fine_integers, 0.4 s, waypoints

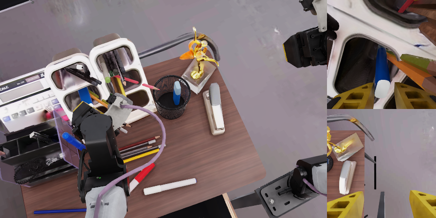R 246 -276 268, 51 -3 -86, -8 -100 -1, 49. L 375 166 103, 89 0 -45, -40 -45 -80, 21. Camera 72 113 793, 31 -15 -94, -43 -90 0
24647,-27602,26817,30151,-1256,8275,4947,37517,16566,10340,-19532,11989,-11980,2066

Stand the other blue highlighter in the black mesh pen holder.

24674,-27680,26812,30104,-1296,8278,5048,37251,16570,10739,-19583,11803,-12016,0
